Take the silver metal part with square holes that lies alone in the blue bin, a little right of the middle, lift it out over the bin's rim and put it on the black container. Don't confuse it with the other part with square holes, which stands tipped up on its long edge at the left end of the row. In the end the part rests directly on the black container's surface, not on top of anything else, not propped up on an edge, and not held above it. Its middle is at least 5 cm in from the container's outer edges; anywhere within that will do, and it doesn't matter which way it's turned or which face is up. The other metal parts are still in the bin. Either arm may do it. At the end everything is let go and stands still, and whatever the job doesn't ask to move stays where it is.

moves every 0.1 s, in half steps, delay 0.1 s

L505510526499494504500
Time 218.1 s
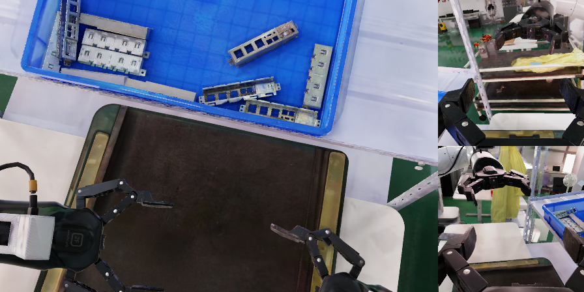C572 R504669264410509542541493591095e589670171 L485669267599510494492512401095e370672230

L510520553500488508500
L515532589501480512500
L520538609500474515500
L521540621498470517500e512484522
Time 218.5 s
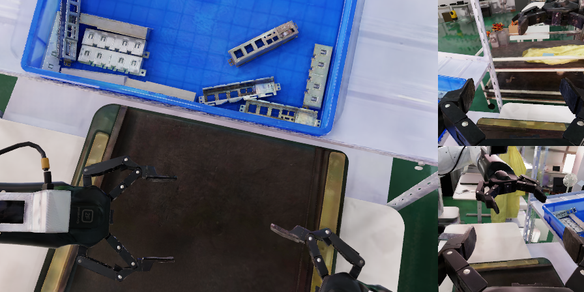C572 R504669264410509542541493591095e589670171 L487676283598518507505511401095e372671232

L522538618498472517500
L523538620498472517464
L525536622498472517464
L527536619498472515472
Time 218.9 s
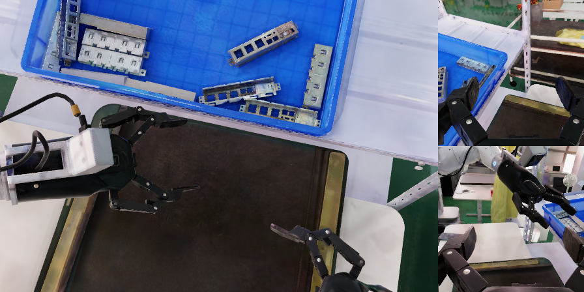C572 R504669264410509542541493591095e589670171 L491687308591532526525509404068e376668238

L529534619498470515490
L529538619496468516500
L533536613496468516500
L535536613494466516500
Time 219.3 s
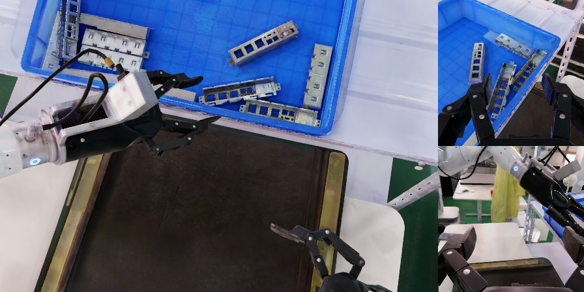C572 R504669264410509542541493591095e589670171 L495697332578544545547508412059e387665247

L537536610494466516500
L537528594495474512500
L538526575494480510500
L529522550495486505500
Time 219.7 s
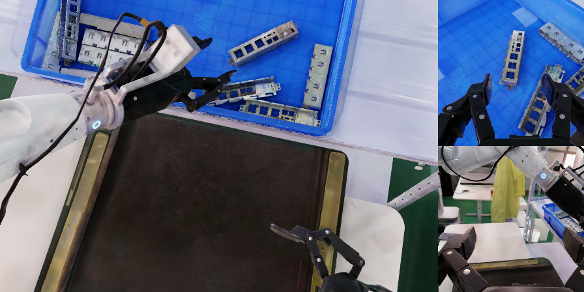C572 R504669264410509542541493591095e589670171 L500705353562554557564508424059e401661255

L528516528499494502500
L516508512
L505504505
hold
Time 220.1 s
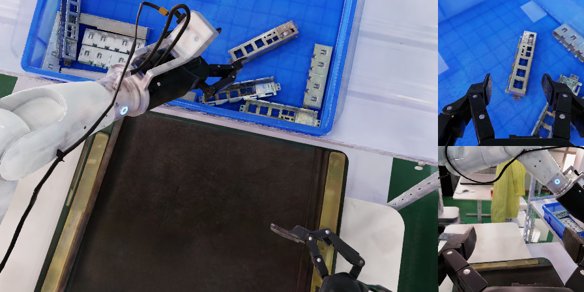C572 R504669264410509542541493591095e589670171 L503708356560555558566508425059e409660257

hold
L504498499
L504498499
L502498500
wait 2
L514514505500502500500
L523530509500506500500
L530542513
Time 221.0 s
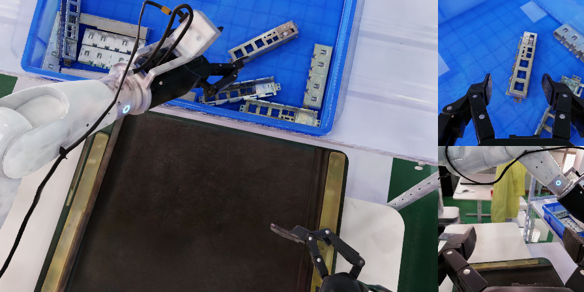C572 R504669264410509542541493591095e589670171 L504709357560555558565509424059e410660257

L530546519498502499500
L531542517
L526534514
L519522511500500498460
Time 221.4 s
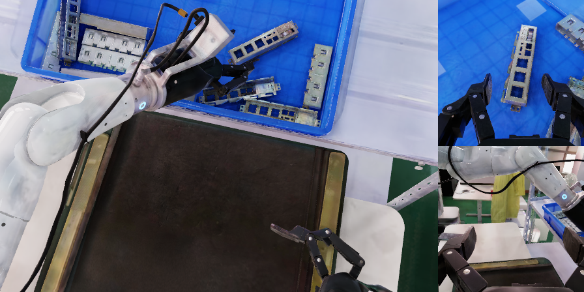C572 R504669264410509542541493591095e589670171 L510719361561555556563509423059e420661258

L515514509500500500460
L508508506500498500460
L506502500500500500470
L501504498500500500474
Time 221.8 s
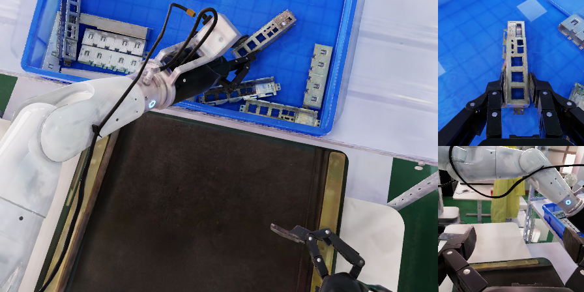C572 R504669264410509542541493591095e589670171 L512720362561555557563509423027e424661258

L500502498500500500474
L497484495500504500474
L492466494500508500490
L488444485500512500490
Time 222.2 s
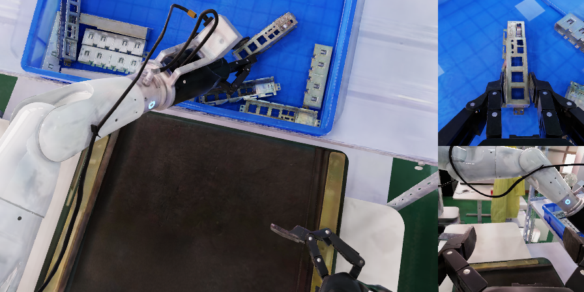C572 R504669264410509542541493591095e589670171 L512719361563555555561509421027e423660258

L483436475500514500490
L482448478502510500490
L485464481502506500490
L489486488e475490500
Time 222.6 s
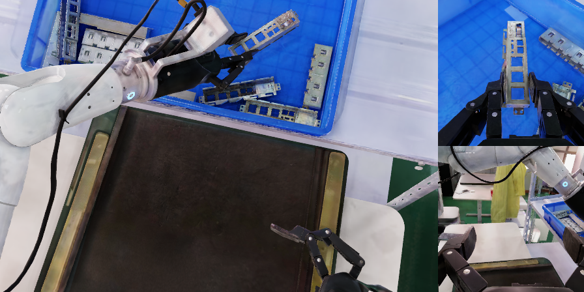C572 R504669264410509542541493591095e589670171 L510707356567554550554509417027e417656260

L493500496e486490502
L495498503
L497496505
L499498502
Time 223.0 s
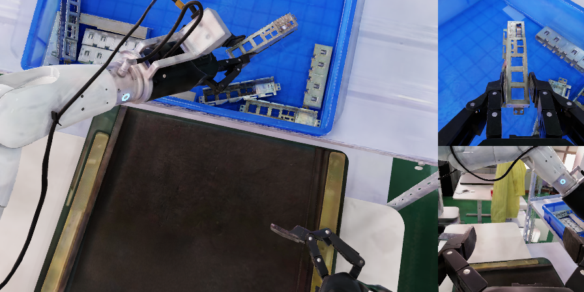C572 R504669264410509542541493591095e589670171 L509708355567555549554509416027e414655260

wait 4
L488480478500506500490
L478460454502512500490
L460450424501518498490
L447450400501522498490
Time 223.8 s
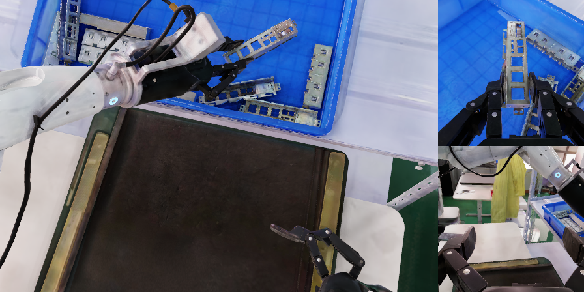C572 R504669264410509542541493591095e589670171 L507702348571554546549510413027e408654258

L436476386502524500490
L435494383502522500490
L436534386498520500490
L437560390498518500490
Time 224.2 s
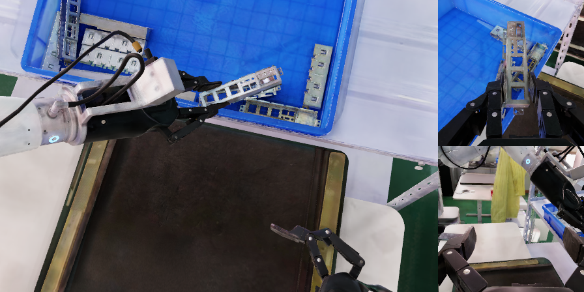C572 R504669264410509542541493591095e589670171 L497696326579552534533511406027e389657251

L443594407494512501490
L451614422494508501490
L461628444492502502490
L468636455491498504490
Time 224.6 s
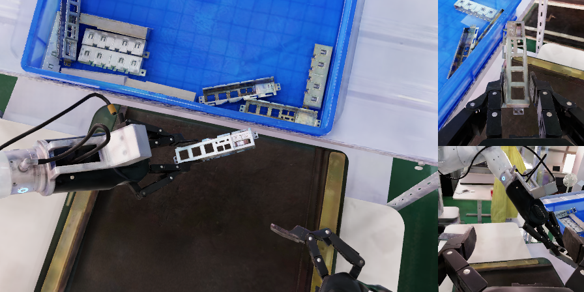C572 R504669264410509542541493591095e589670171 L486717307581553526524509403027e377667239

L477638467491496504490
L481640474489494505490
L488640478489490505490
L493640481491490506490
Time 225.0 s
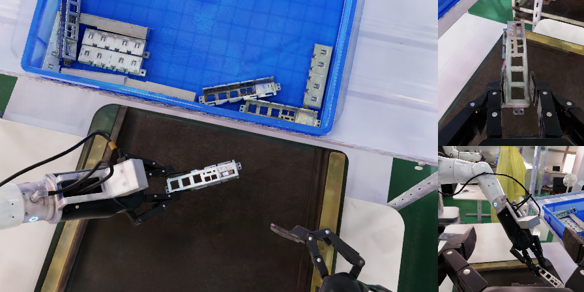C572 R504669264410509542541493591095e589670171 L482743303578557526528506404027e378677233

L493642481491490506490
L495640481489490507490
L497630480489492505490
L500618484493492504490
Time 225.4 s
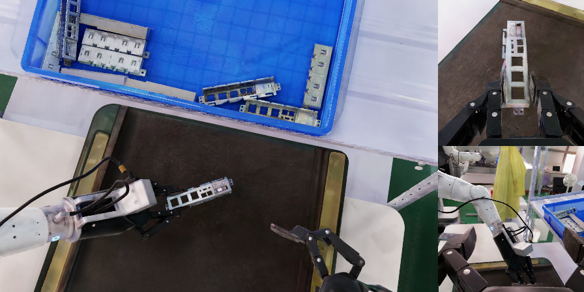C572 R504669264410509542541493591095e589670171 L480771301573562528534503406027e384687229

L503594487494492501490
L505578486494494500490
L504554491496496499490
L506538492
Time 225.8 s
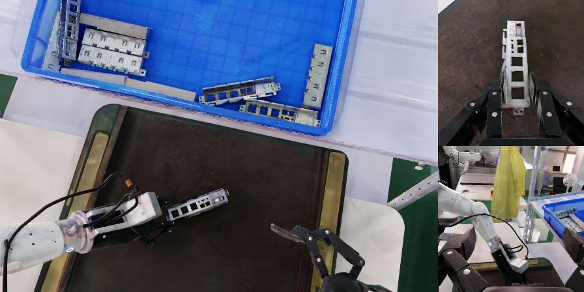C572 R504669264410509542541493591095e589670171 L479786300571564530537502407027e391693227

L509516494
L507504496
L506496499
L504498499
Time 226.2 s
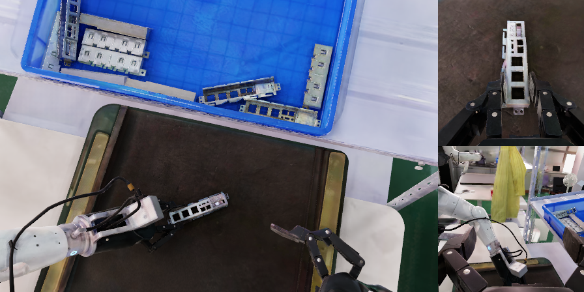C572 R504669264410509542541493591095e589670171 L479789299571564529538501407027e394695227

L504498499
L504498499
L506498499
L506498499
L506498499
L504498499
L504498499
hold
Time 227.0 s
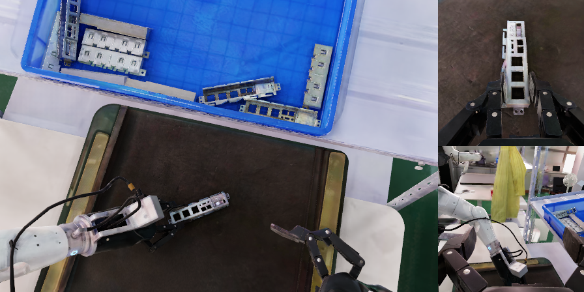C572 R504669264410509542541493591095e589670171 L480789299571564529538501407027e395695227

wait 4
L500500500500500500533
L500500500500500500533
L500498498500500500529
L500498498500500500511
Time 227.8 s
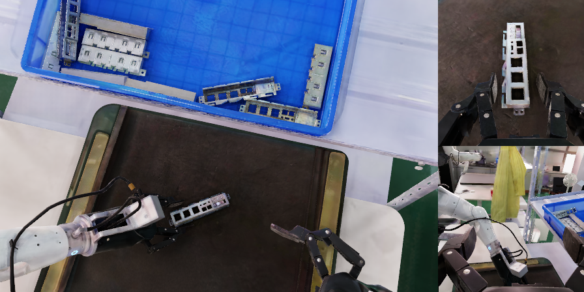C572 R504669264410509542541493591095e589670171 L480788299571564529538500407056e394694227

L491476498
L483454496
L467430492
L455420487
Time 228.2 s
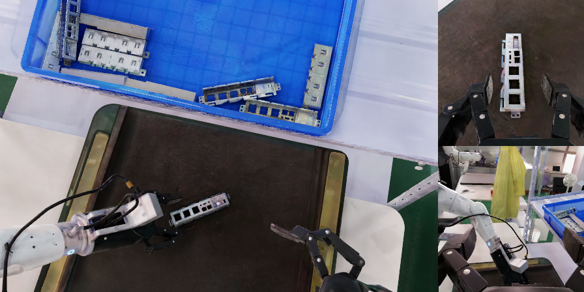C572 R504669264410509542541493591095e589670171 L479779298572563529538499408058e387691226

L453434487
L458452488
L473480491
L487498497
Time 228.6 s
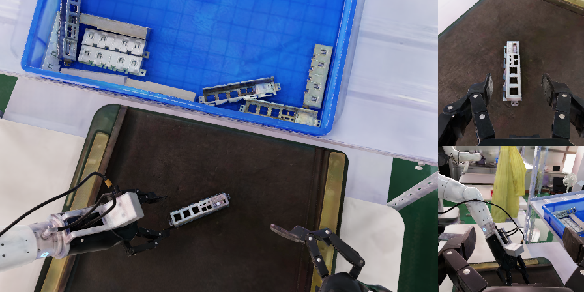C572 R504669264410509542541493591095e589670171 L473769296571564529538500407058e377685223

L496502499
hold
hold
hold
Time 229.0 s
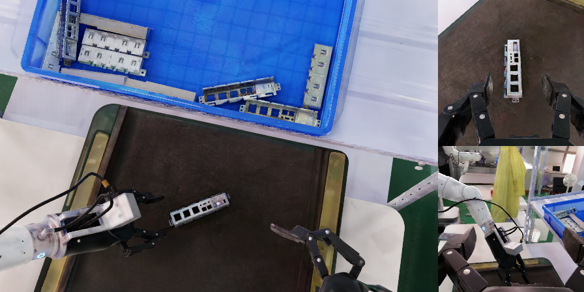C572 R504669264410509542541493591095e589670171 L472768296571564529538500407058e376685223

hold
hold
hold
hold
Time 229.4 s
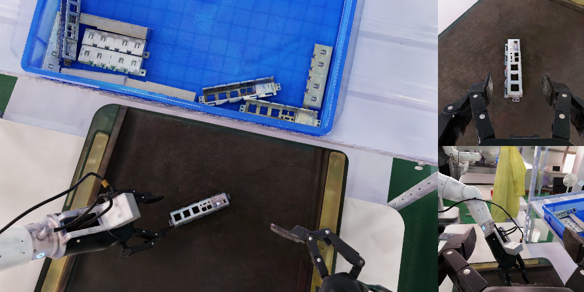C572 R504669264410509542541493591095e589670171 L472769296571564529538500407058e376684223

hold
hold
hold
hold
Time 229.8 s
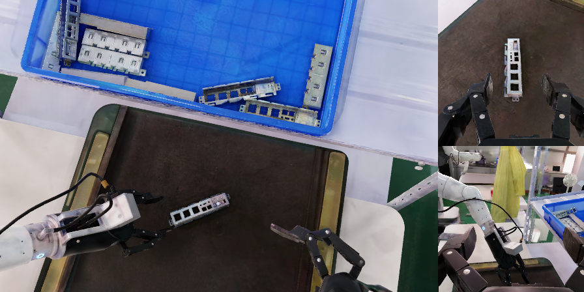C572 R504669264410509542541493591095e589670171 L472769296571564529538500407058e375684223

done
